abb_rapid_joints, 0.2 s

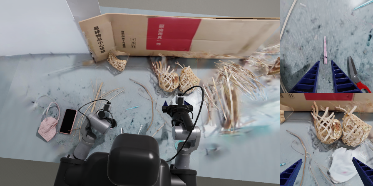R joints -10 -8 -7 -138 -15 87 -92, 438 -221 218, 80 12 -59, 14 -99 -1, 103. L joints -10 16 -15 -127 14 107 66, 307 163 70, 28 -7 -96, -7 -100 5, 26. Camera 42 -37 1324, 36 2 -93, 9 -100 1
T_ROB_R: MoveAbsJ [-10.3,-7.6,-6.9,-138.1,-15.0,86.8,-91.9], vmax, fine, tool0;
T_ROB_R: g_MoveTo 103.4;
T_ROB_L: MoveAbsJ [-9.9,16.3,-14.9,-127.3,14.0,107.2,66.3], vmax, fine, tool0;
T_ROB_L: g_MoveTo 25.7;

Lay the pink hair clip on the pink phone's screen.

T_ROB_L: MoveAbsJ [-12.0,20.3,-17.8,-125.2,17.5,105.6,61.0], vmax, fine, tool0;
T_ROB_L: g_MoveTo 24.8;
